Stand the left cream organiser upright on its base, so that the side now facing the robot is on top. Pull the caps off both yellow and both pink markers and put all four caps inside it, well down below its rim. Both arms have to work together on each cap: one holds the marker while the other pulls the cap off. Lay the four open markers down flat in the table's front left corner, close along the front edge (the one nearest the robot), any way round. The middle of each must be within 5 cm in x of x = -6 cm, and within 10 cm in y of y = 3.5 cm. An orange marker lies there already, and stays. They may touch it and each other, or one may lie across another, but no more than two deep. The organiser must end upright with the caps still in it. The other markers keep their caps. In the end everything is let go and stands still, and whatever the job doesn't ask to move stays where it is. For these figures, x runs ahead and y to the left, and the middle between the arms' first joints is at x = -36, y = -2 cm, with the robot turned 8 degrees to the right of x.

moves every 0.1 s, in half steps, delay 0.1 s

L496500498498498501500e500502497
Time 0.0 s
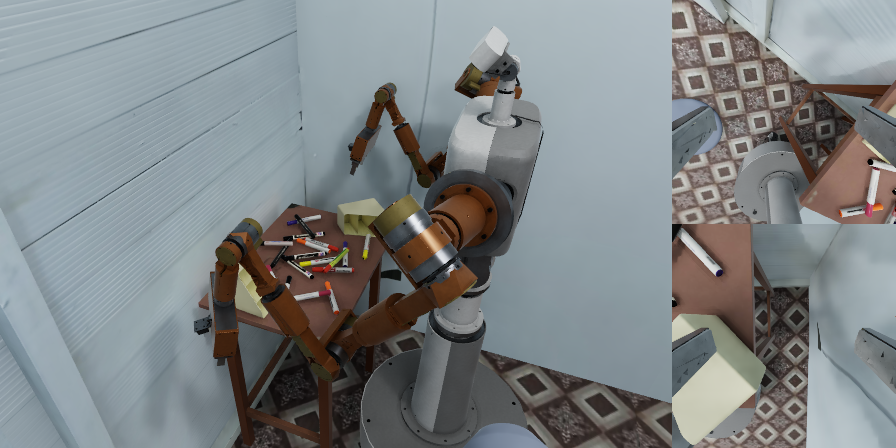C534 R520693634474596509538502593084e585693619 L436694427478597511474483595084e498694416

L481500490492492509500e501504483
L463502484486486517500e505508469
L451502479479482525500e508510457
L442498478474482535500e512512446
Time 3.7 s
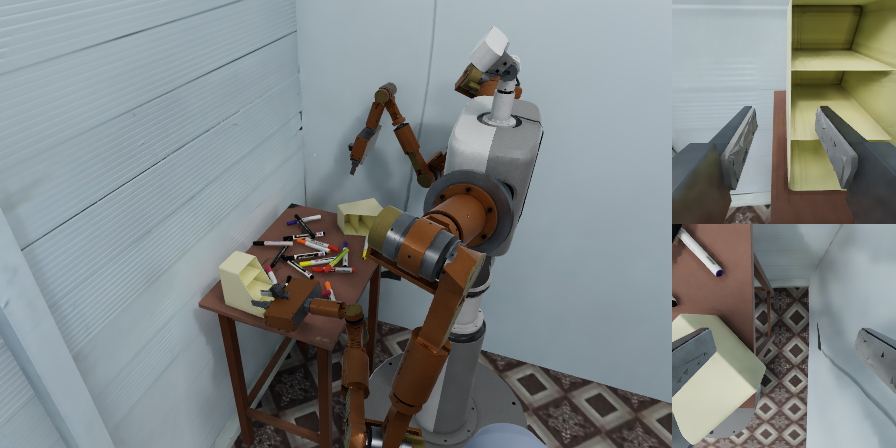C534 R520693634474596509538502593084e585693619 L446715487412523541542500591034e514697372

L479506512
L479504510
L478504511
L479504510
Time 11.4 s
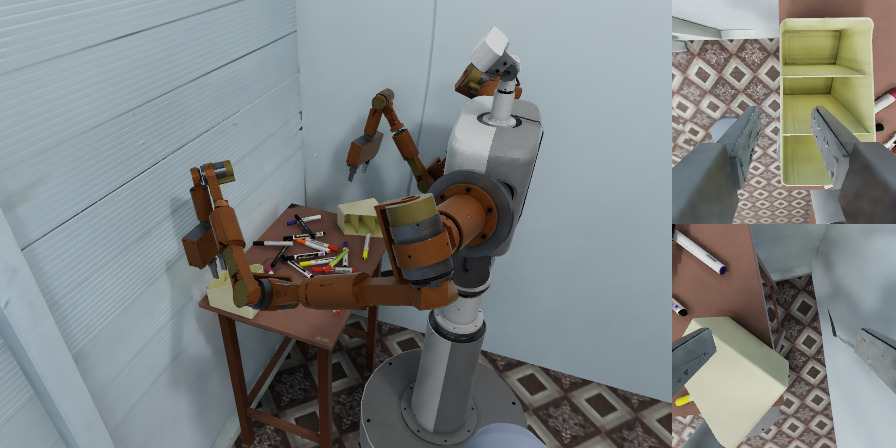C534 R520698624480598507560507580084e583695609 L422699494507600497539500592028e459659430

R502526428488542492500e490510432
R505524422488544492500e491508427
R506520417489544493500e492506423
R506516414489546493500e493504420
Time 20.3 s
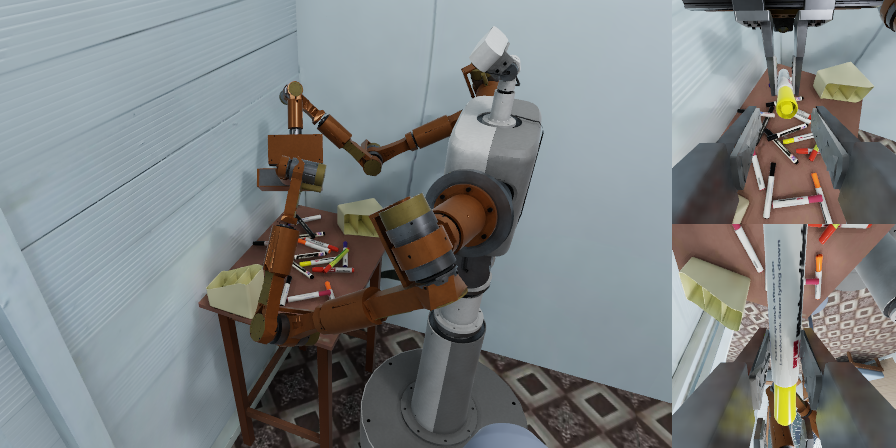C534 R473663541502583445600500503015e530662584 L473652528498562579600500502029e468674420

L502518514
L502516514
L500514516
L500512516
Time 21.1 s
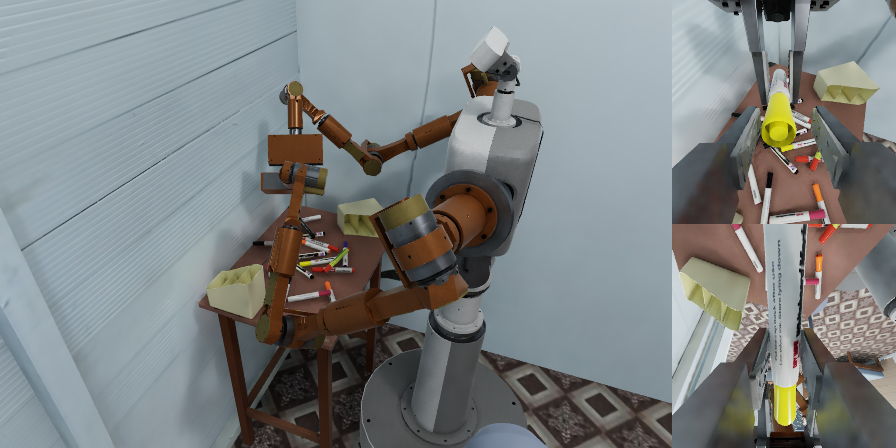C534 R473663541503583445600499504015e530662584 L473658534499562579600501501015e470675421

L500500500500500500486
L500500500500500500486
L500500500500500500486
L501494492
L500490482
L500488479
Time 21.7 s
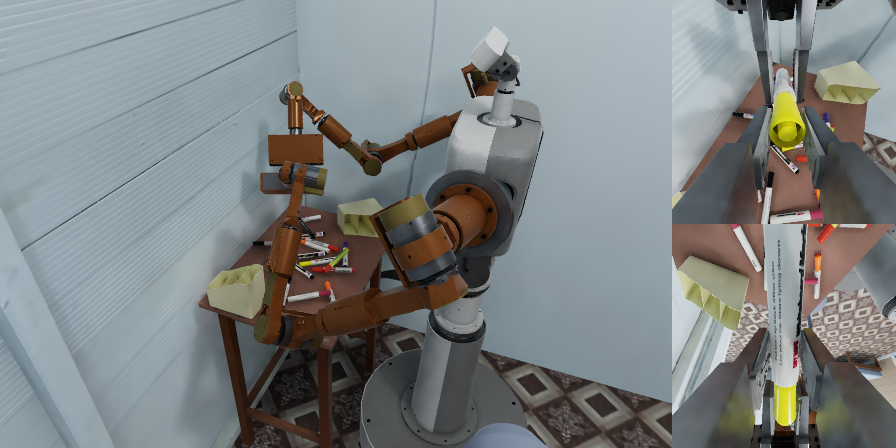C534 R473663541502583445600500504015e530662584 L473657533499562579600500502015e469674420

L500486479
L499488477
L499486474
L501482470
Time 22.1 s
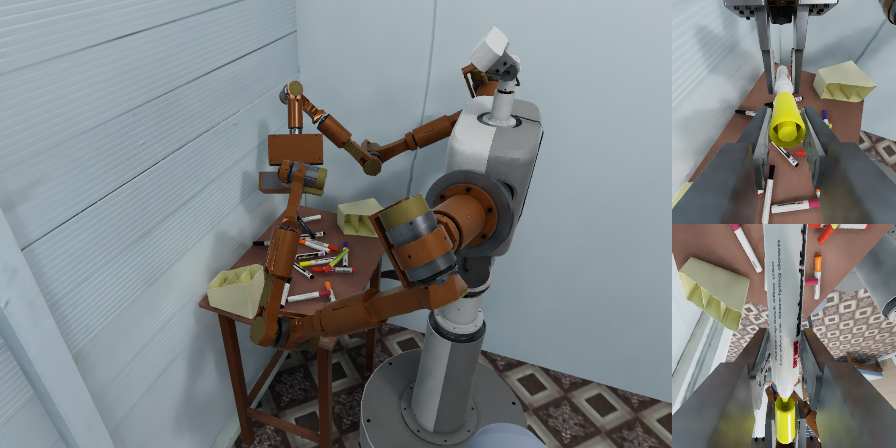C534 R473663541502584445600499503015e530662584 L473653528499562579600501501015e467674418

L500480466
L499488480
L499496496
hold
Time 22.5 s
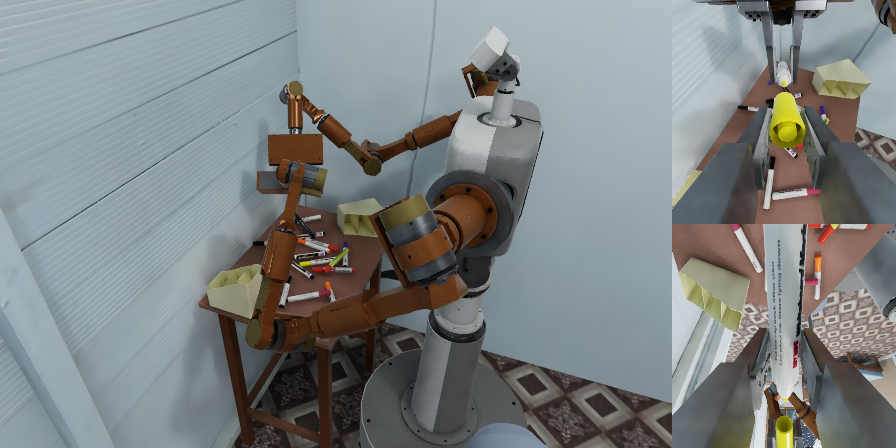C534 R473663541502584445600499503015e530662584 L473651523499562579600501501015e466673416

hold
L494508502499498498490e499500498
L477526507491492492490e495494504
L456548513481484487490e491488511
L436568514475476482490e486480514
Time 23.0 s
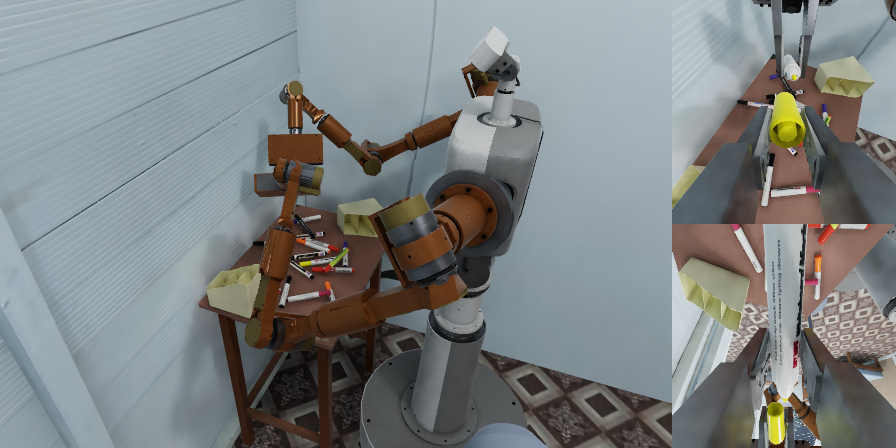C534 R473663541502584445600499503015e530662584 L468656525497567574600495508015e465671417

L422584510468470477490e483476517
L412594501464464476490e478470521
L403596490461456475490e477466522
L398596476459452477490e478464524
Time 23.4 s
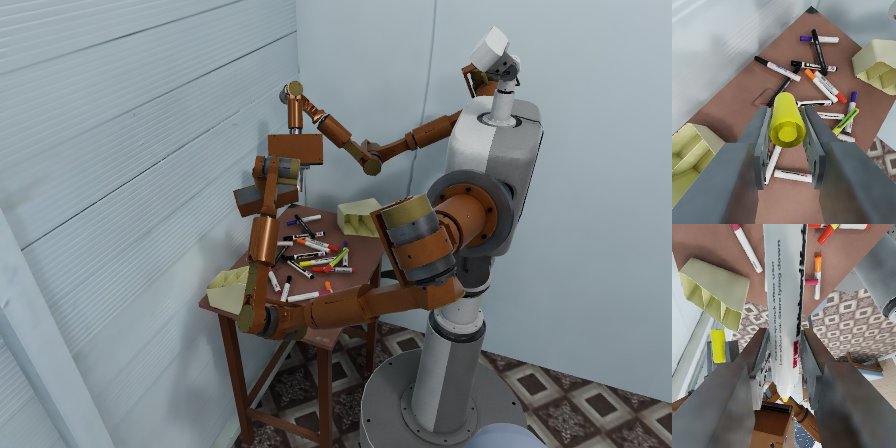C534 R473663541502584445600499503015e530662584 L449677525494586551591483539015e461666421

L401592463459450477490e478464524
L406584451461448478490e480462522
L415570443463448481490e481464521
L427556438466450484490e483466520
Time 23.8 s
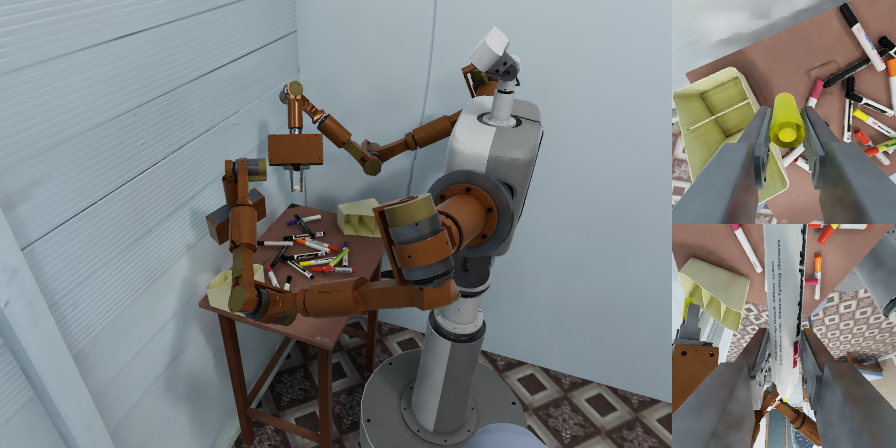C534 R473663541502584445600499503015e530662584 L429696515495598521565487575015e457658426

L438544439471456488490e486470517
L451532448477464491490e489476512
L465520459484474493490e492480509
L481510477492486496490e495490504
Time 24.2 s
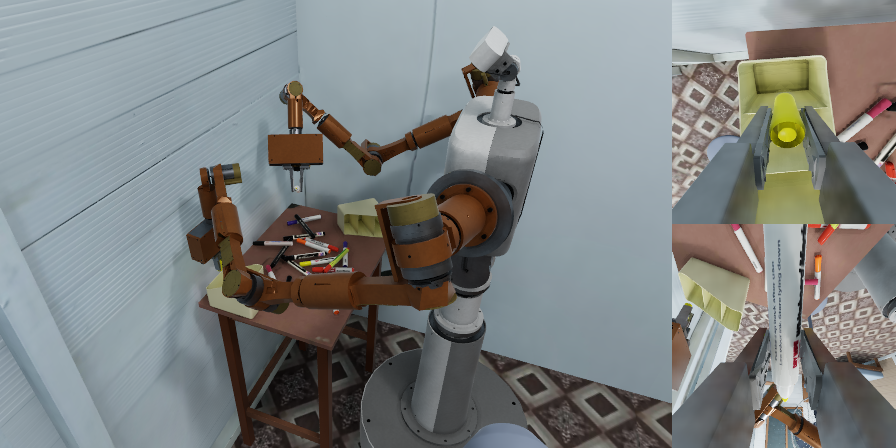C534 R473663541502584445600499503015e530662584 L418704504500600502541499591015e454653429

L494504492497494500490e498496501
hold
hold
hold
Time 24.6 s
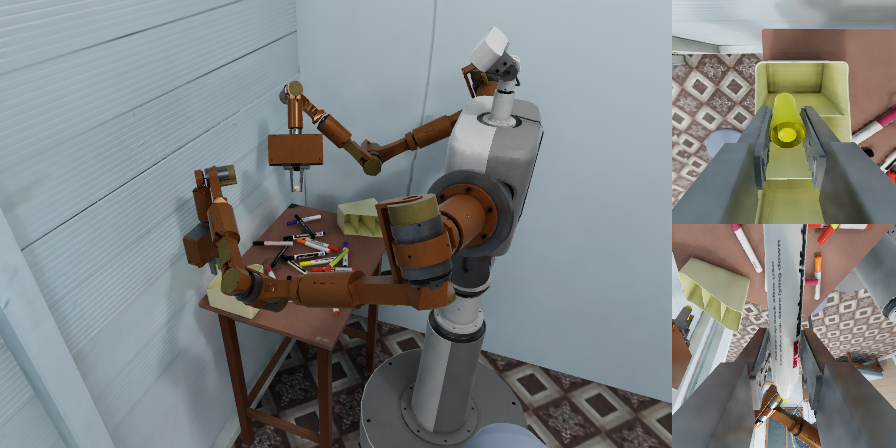C534 R473663541502584445600499503015e530662584 L417704502500600500538500593015e454652429

hold
R500504494e502502499
R502520475507496502490e504506492
R501538449514492504490e507510484
R506556427516490507490e510514478
R512574412521486509490e514520473
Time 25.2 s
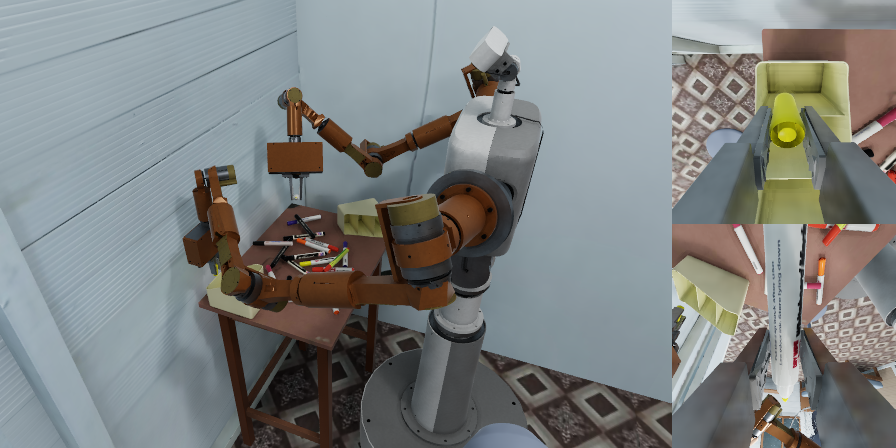C534 R473670532501588452600502507015e531664582 L417704502500600500538500593015e454652429

R521588401523482509490e515520469
R529598395523478512490e517522467
R536606394524476513490e520522468
R545610399524474516490e520520468
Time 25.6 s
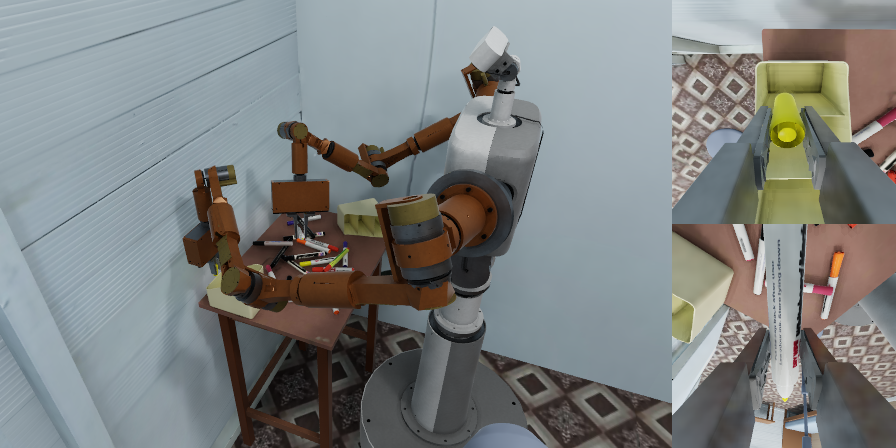C534 R478691510499595469597509524015e535668575 L417704502500600500538500593015e454652429

R552608404521474516490e520520470
R554606415520474514490e518518472
R553598429519474516490e518514475
R552586441514476514490e516514479
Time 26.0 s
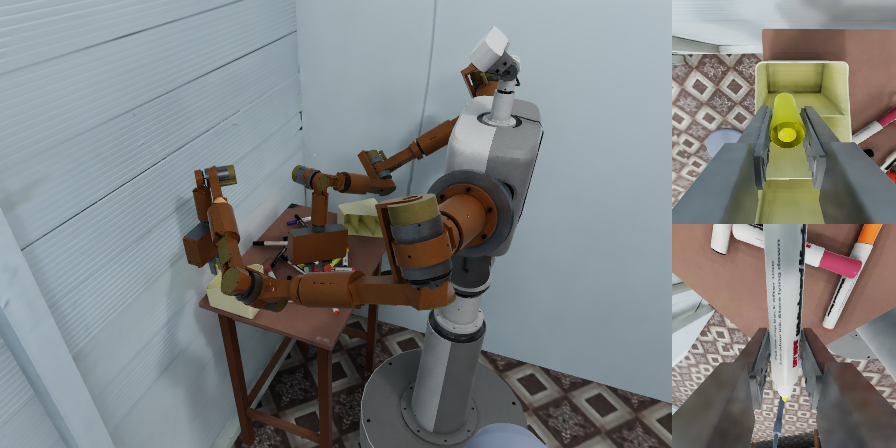C534 R489714491491598483588515544015e539672570 L417704502500600500538500593015e454652429

R544572455512480511490e513510484
R532552470509486508490e508506488
R520530483505492503490e505504493
R508510494e502502499
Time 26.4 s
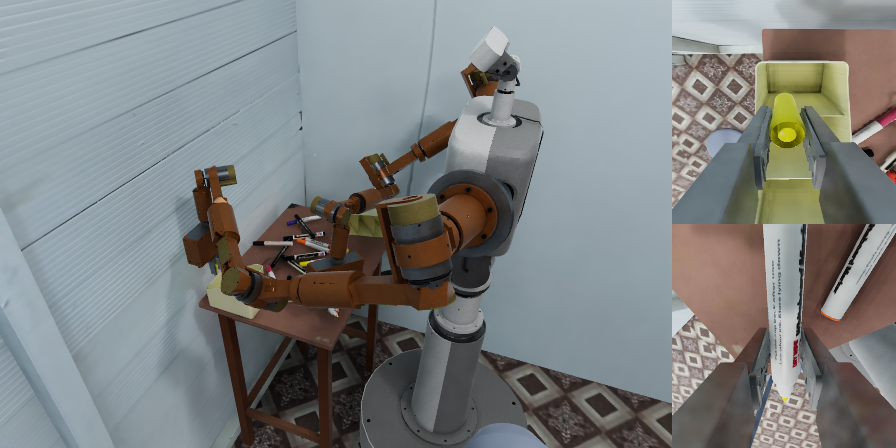C534 R497726484487599489582517555015e541673567 L417704502500600500538500593015e454652429

hold
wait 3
R500506500 L500512500
R500510500 L500524500
R500510500 L500522500
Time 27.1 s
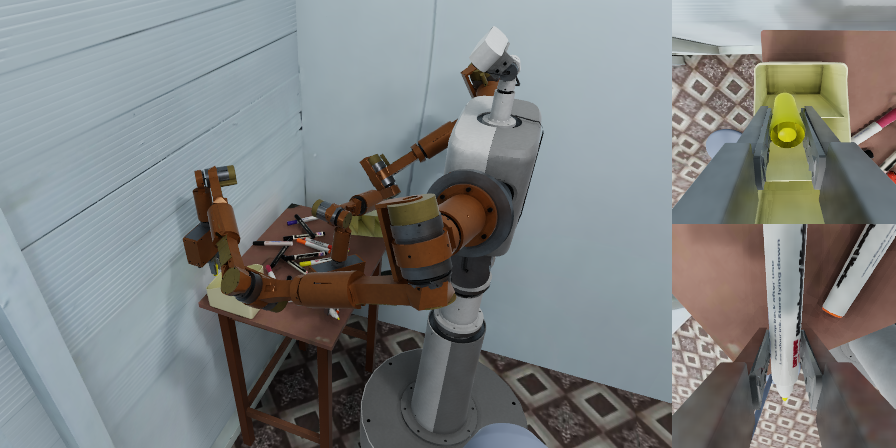C534 R497727484487599489582517555015e541674566 L417706502500600500537500593015e454653429

R501510502 L500522500
R500510500 L500526500
R500510500 L500524500
R500510500 L500524500
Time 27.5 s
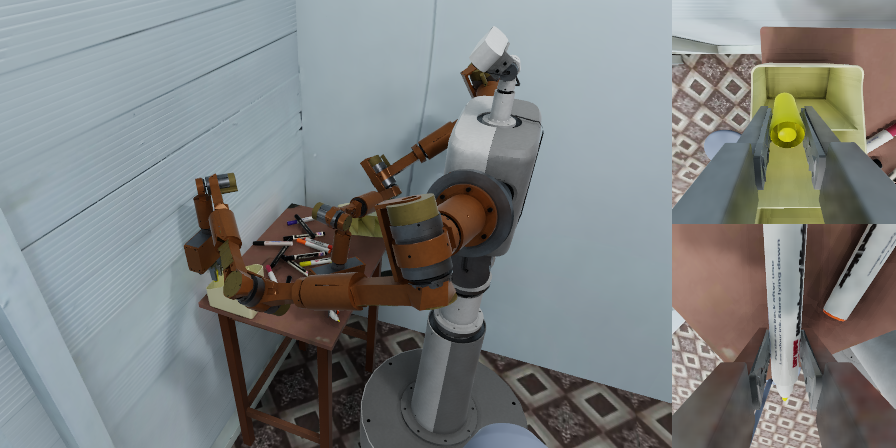C534 R497729484487599489582517555015e542674566 L417711502500600500537500593015e455654429

R500510500 L502526499
R500510500 L502526499
R500510500 L500528500
R500510500 L500528500
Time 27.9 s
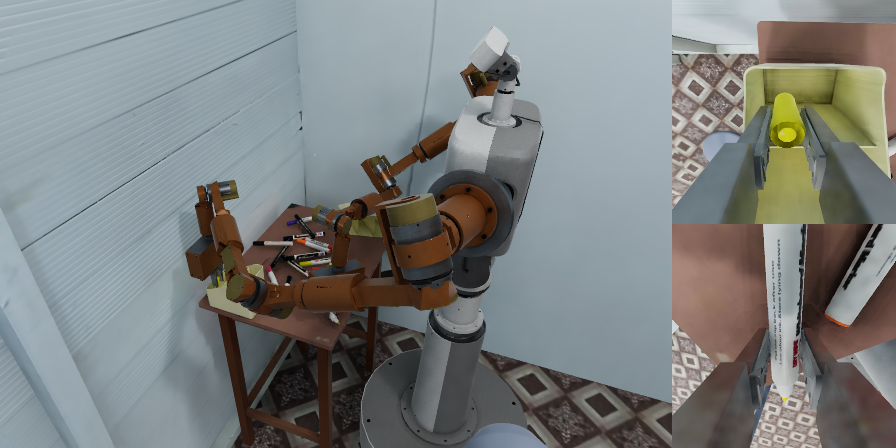C534 R497731484487599489582517555015e542675566 L417717502500600500537500593015e456656429

R500508500 L500526500
R500506500 L500526500
R500506500e508508501 L503528500
R500504500 L502524499
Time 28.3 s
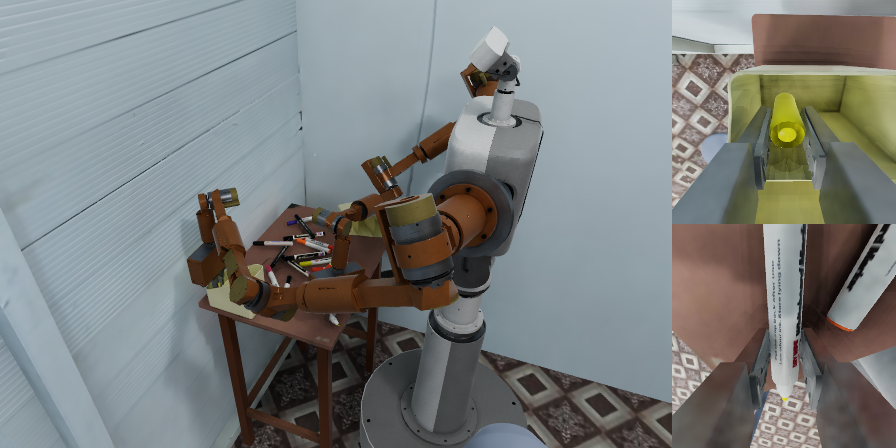C534 R497733484487599489582517555015e543675566 L417723502500600500537500593015e458658429

R501504502 L500520500
R500504500 L500518500
R500502500498500501514 L500510500499500498514
R500502500498500501508 L500502500499500498508
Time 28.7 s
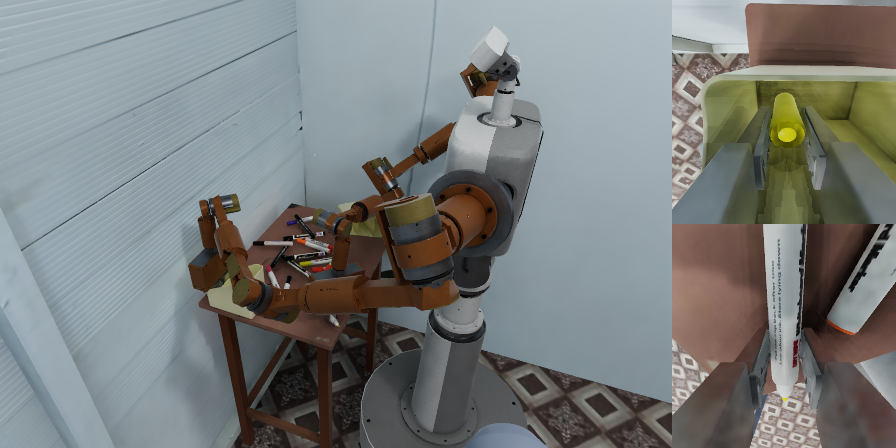C534 R497734484487598489582517555023e544676566 L417727502501600500537500593022e459659429

hold
hold
hold
hold
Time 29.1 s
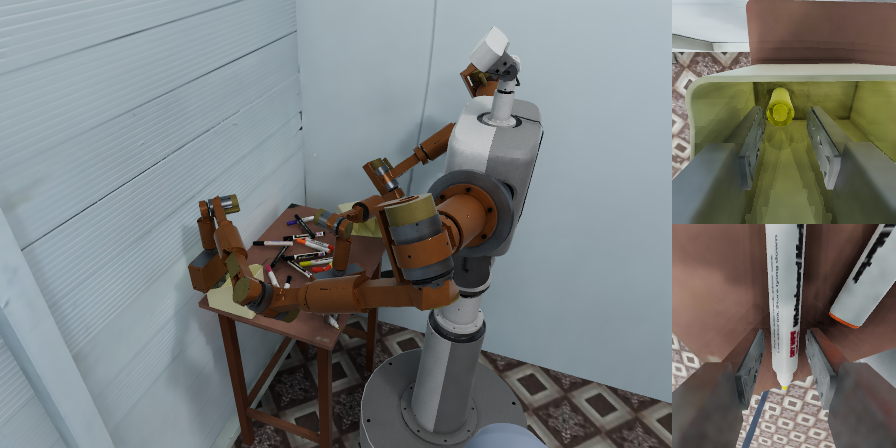C534 R497734483487598488582518555023e544676566 L417726502501600500537500593023e458659429

hold
R500484500 L501484502509500498500
R500466500 L501466502518500493500
R501452502500500500509 L500452500525500489500
R500440500500500500509 L498442501529498488500
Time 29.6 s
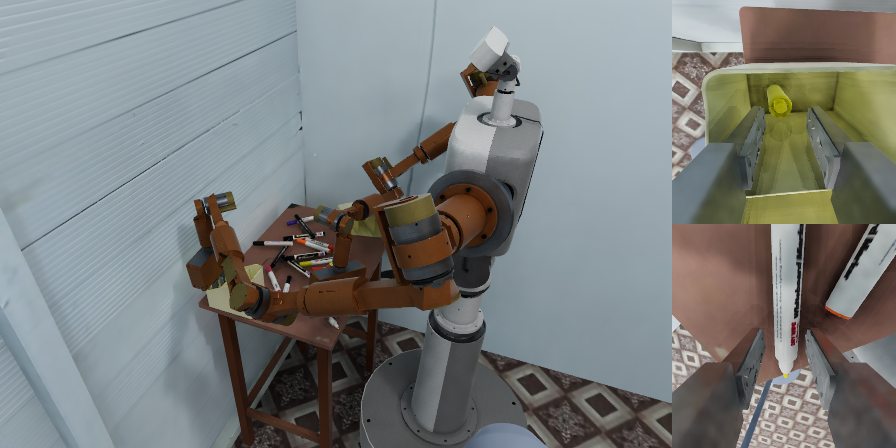C534 R498728483487598488581517555030e543675566 L417720503506599512537487592023e457660424

R498448501 L499450498525498489500
R497458500 L499460498522500492500
R499478498 L499480498512500495500
R500496500
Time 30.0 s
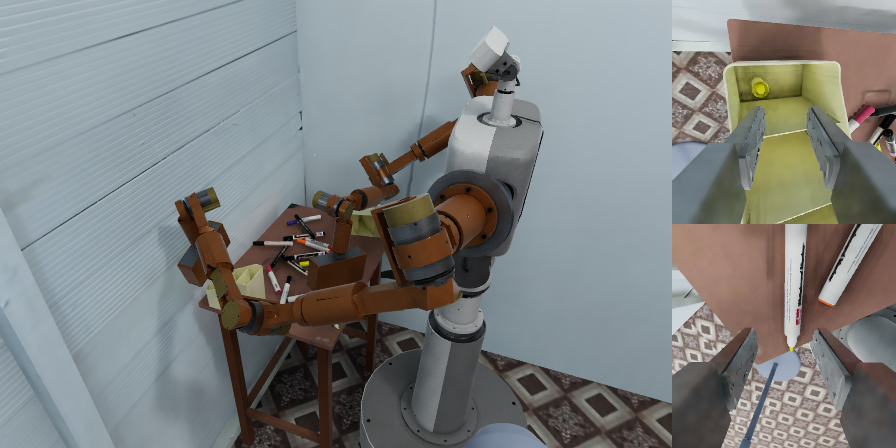C534 R497719484487598488581518555032e540672566 L417711503511596527535471589023e455661416

hold
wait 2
R498500504500498500500e498498504
R494502515503492500500e495498512
R489504530504482502500e489496525
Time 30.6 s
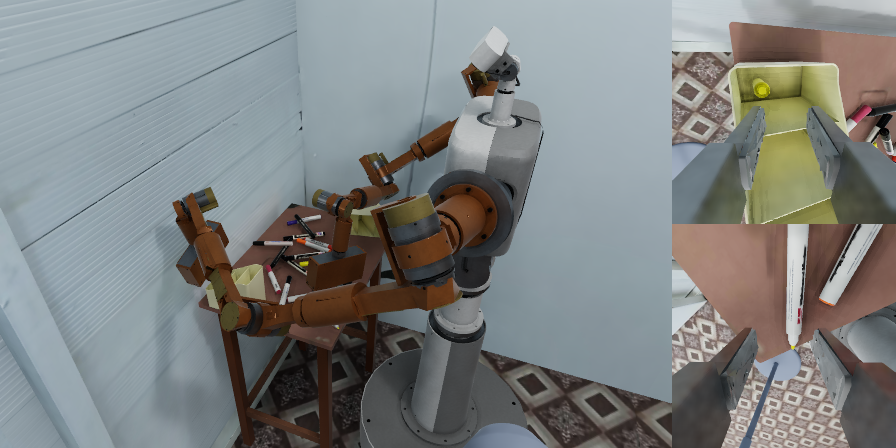C534 R497719485487598488580517557032e539672568 L417711503511596527535471589023e455661416

R485506544505474503500e485494541
R481508558507468502500e481490552
R480508569508462501500e479488559
R478508579511460501500e479484568
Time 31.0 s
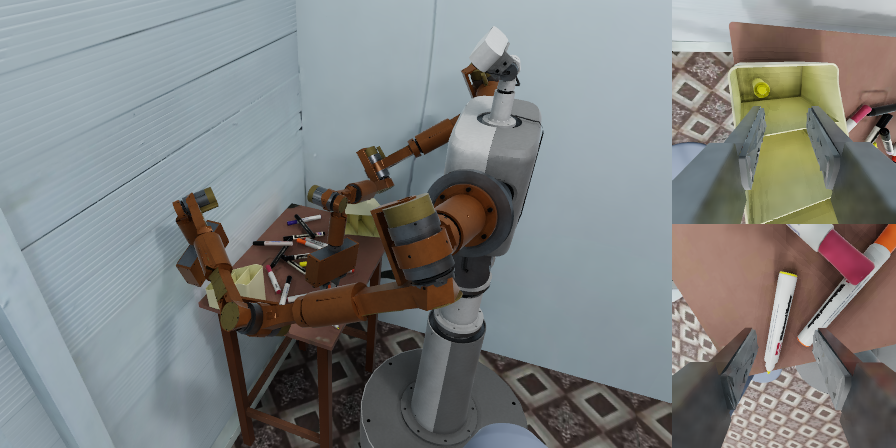C534 R494721497489599490563514577032e536670578 L417711503511596527535471589023e455661416

R478508586511456501500e480482572
R484508592510452499500e483480579
R486506595510452497500e486476583
R488502597510454497500e487474581
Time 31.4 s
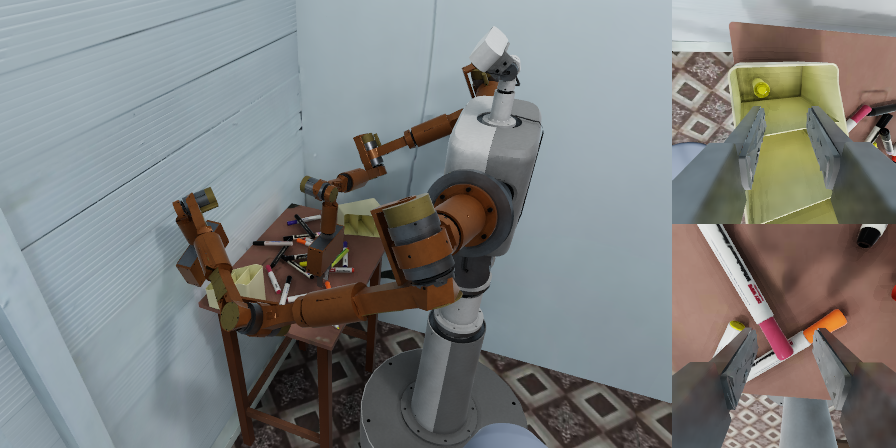C534 R490723516492600495530507595032e532666594 L417711503511596527535471589023e455661416

R492500596509454498500e492472580
R496500592507456496500e495472578
R498500585506460495500e497472571
R500498578505464493500e500474562
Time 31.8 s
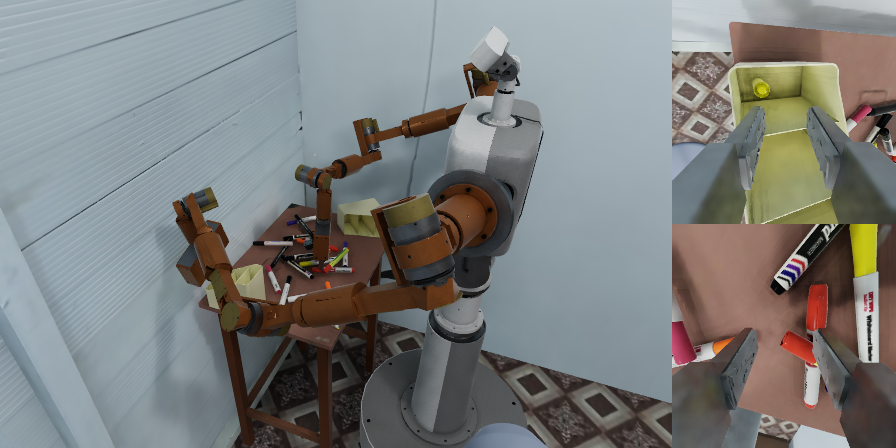C534 R489723535497600498496502600032e531660610 L417711503511596527535471589023e455661416

R503496568503470495500e503478553
R504496554502476496500e503482544
R502498540503482497500e503484531
R501498523502490499500e501490517
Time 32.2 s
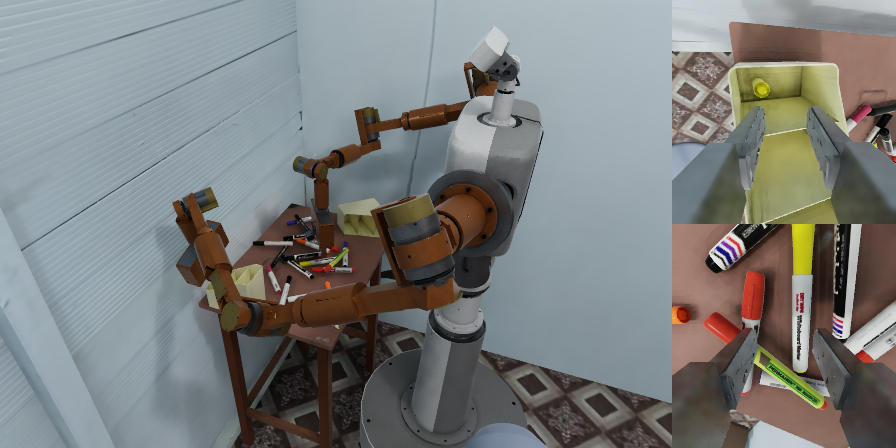C534 R490722547500600500477500597032e531657619 L417711503511596527535471589023e455661416

R501498507e501498507
hold
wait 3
R503512503500500500495
R505524506500502500495
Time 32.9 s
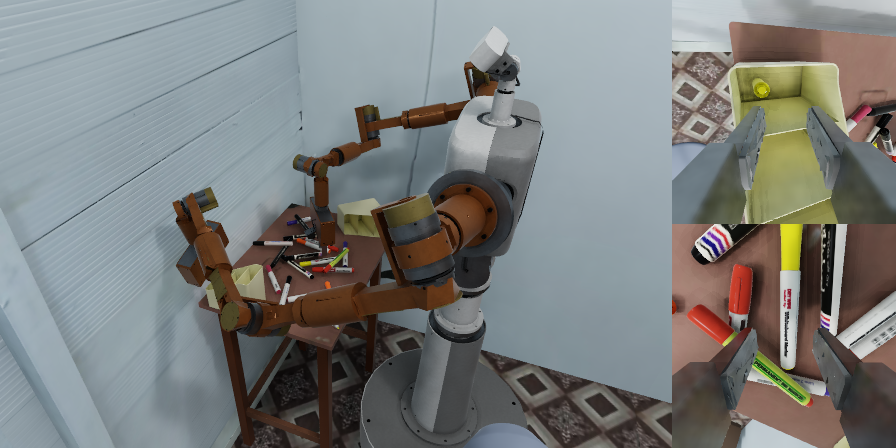C534 R490722548500600500475500597029e532657621 L417711503511596527535471589023e455661416

R505518506e525538489
R507518505e531548484
R507526505
R504518502
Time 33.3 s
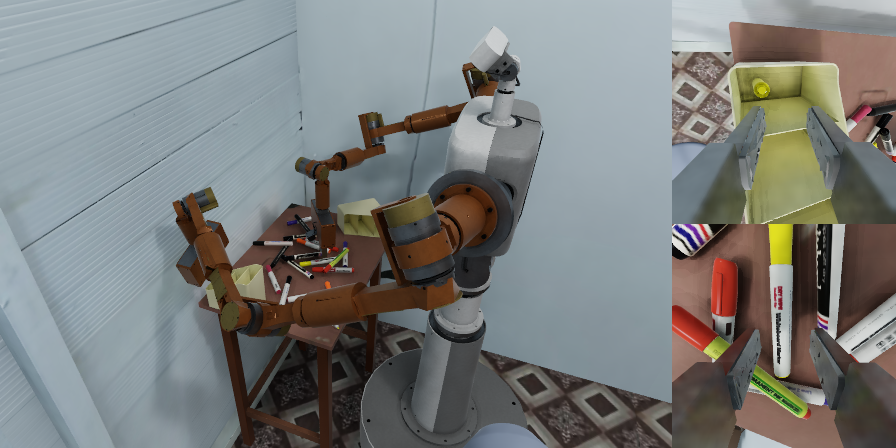C534 R491727550500600500476500597028e536663620 L417711503511596527535471589023e455661416

R504518502e524536482
R501526502e530544477
R504528499
R503524500
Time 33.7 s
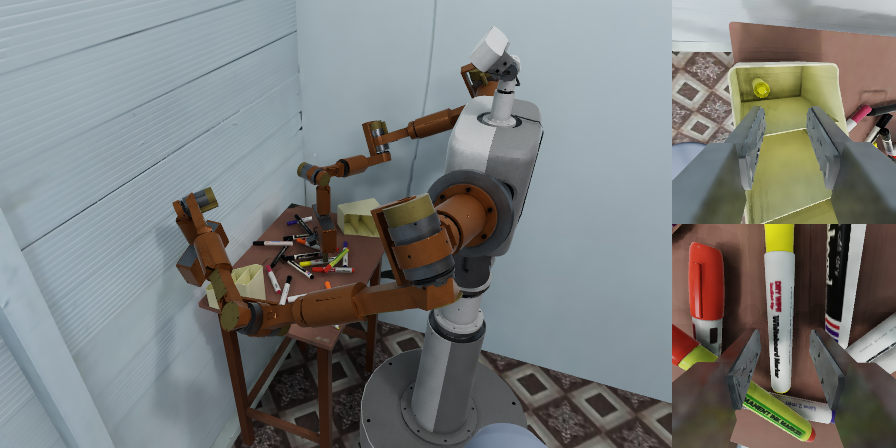C534 R492732550500600500476500597028e541669617 L417711503511596527535471589023e455661416

R502520499
R500516500e517524483
R500508500500500500472e516520484
R503502497500500500472
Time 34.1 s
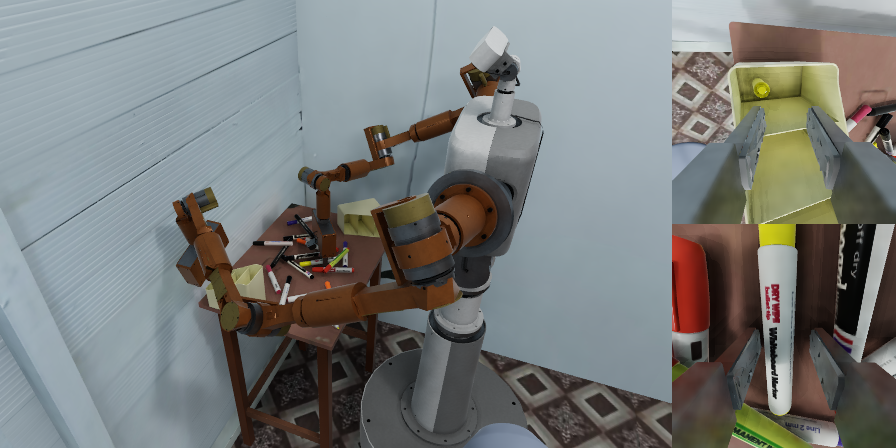C534 R491735550500600500476500597015e543672616 L417711503511596527535471589023e455661416

R502500499502500499486
R501500502502500499486
R500500500500500500486
R500488500
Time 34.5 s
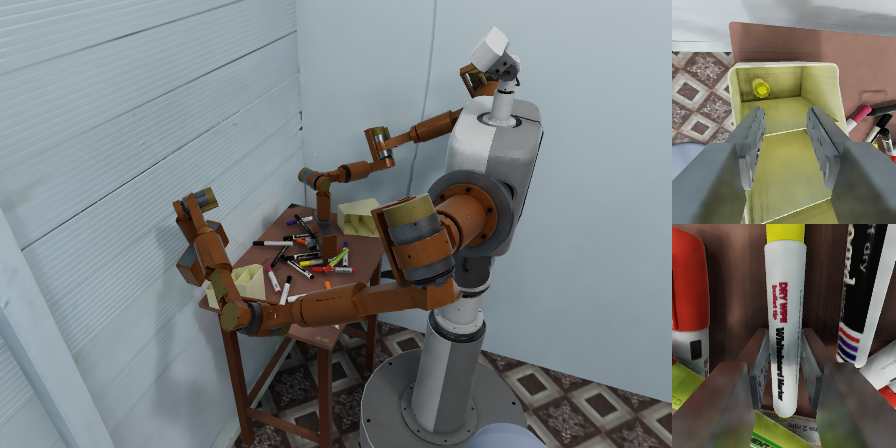C534 R491735550500600500476500597015e543672615 L417711503511596527535471589023e455661416

R500474500
R500460500
R500450500e498500491
R498456501e501506489
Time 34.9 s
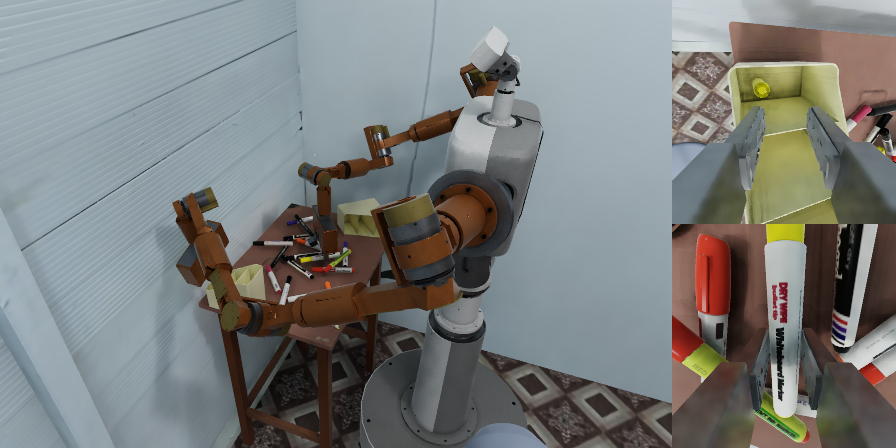C534 R491727550500600500476500597015e542671615 L417711503511596527535471589023e455661416

R499464498
R500480500
R500496500
hold
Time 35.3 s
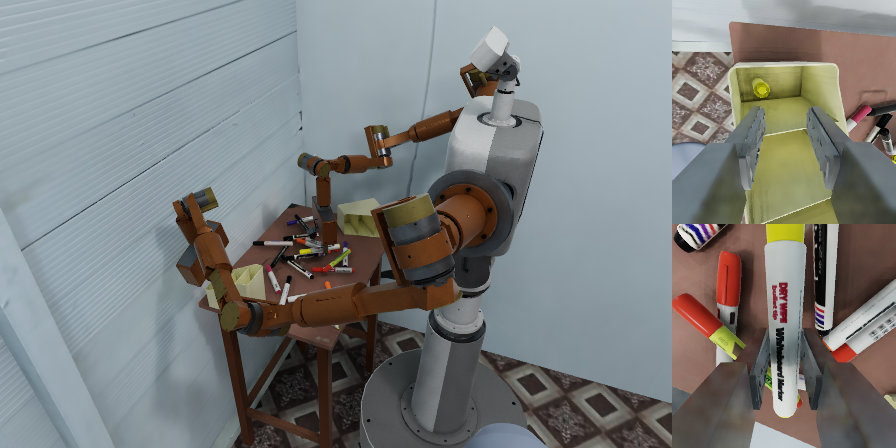C534 R492723550500600501476500597015e541671614 L417711503511596527535471589023e455662415

hold
R490492498497492503490 L510490505504506507500
R479482494492484506490 L519480507507512512500
R467474491491478511490 L529474510511518517500
R460468489489472512490e500498503 L536468512514522522500
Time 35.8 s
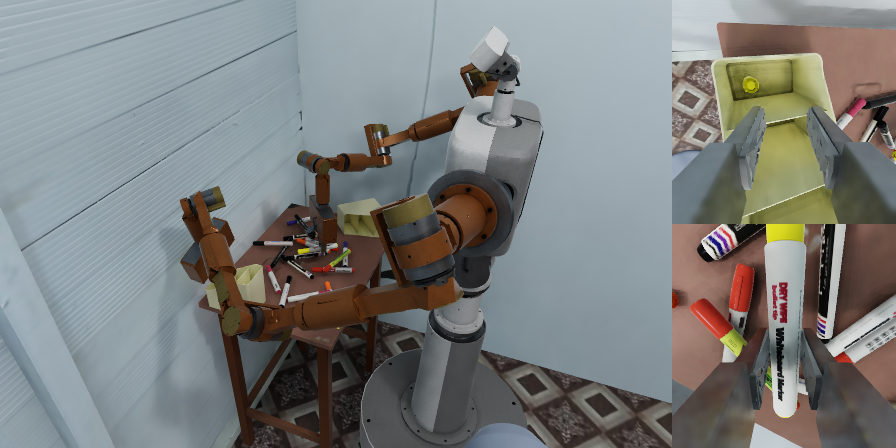C534 R488720548496600496465503594015e540670615 L421707505506595531545469584023e457664412

R458466488488472513490e502502499 L539466512515522524500
R457466486488472513490 L537466513515522521500
R460468489486470512490 L537466513515522521500
R460468489488472513490 L537464513515522524500
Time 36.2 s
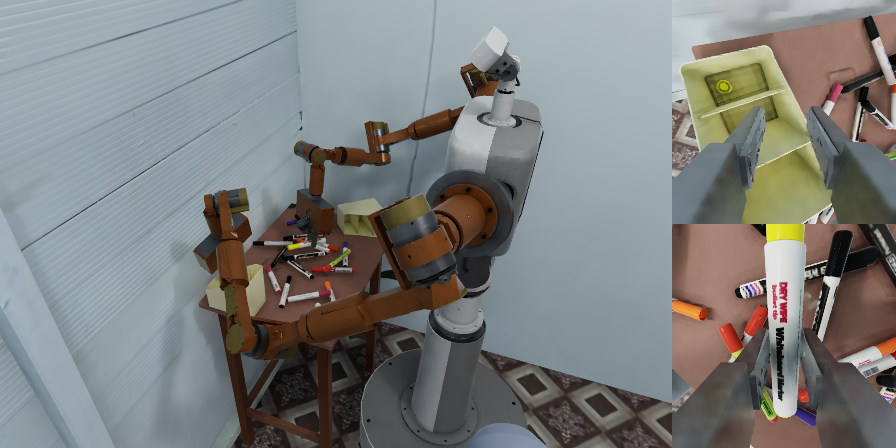C534 R479712545489598483444508582015e540668616 L429699508496590542564470571023e459669406

R458466488488472513490e499500496 L539466512514522522506
R458466488488470513490e499502490 L539466512514520522506
R458466488488472513490 L537464513514522522500
R461468488488472510490 L537464513515522521500
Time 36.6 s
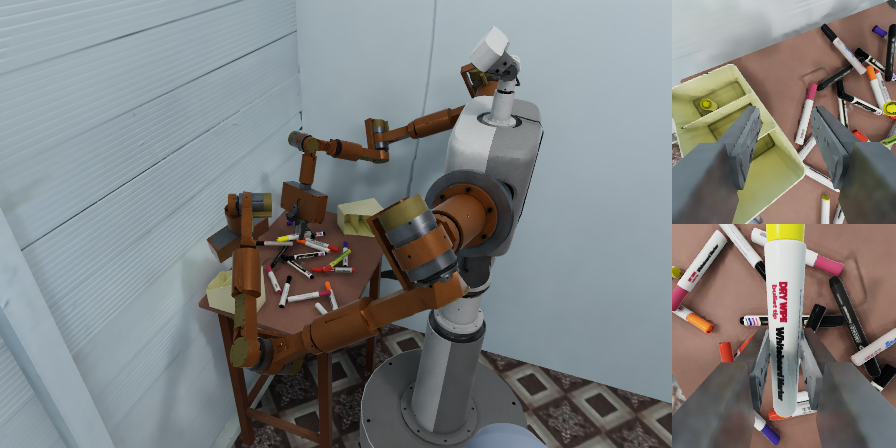C534 R470705542484595471426508566015e538666617 L438691511489584553580475555029e462672400

R460466487486472512490 L536464512517522523500
R458466488488472513490e491496486 L539466512515522524500
R458466488488472513490e490498479 L539466512514522522500
R460466487486472512490 L538464515515522521500
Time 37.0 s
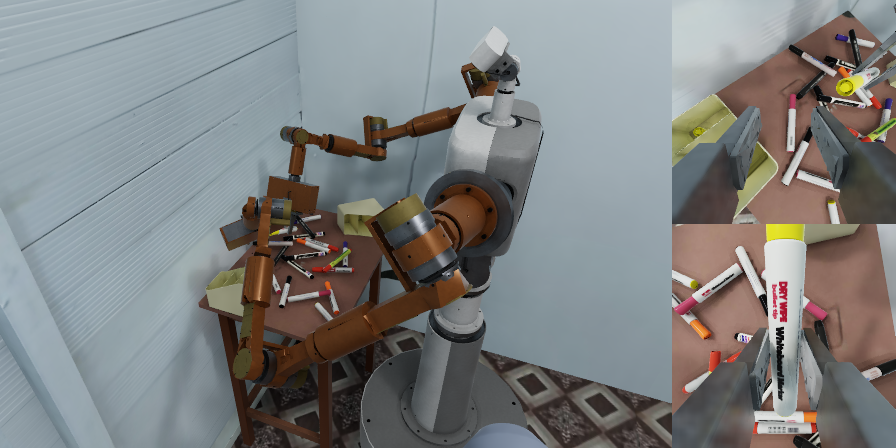C534 R460698540483589458412506548015e536664616 L446683514485574565591485538029e464674395

R460468487486470512490 L537464513515522521500
R460464487488470513490 L539464512514522522500
R467472489491478511490e484488474 L530470511511518519500
R474478491492482506490e487494469 L525478508510514515500
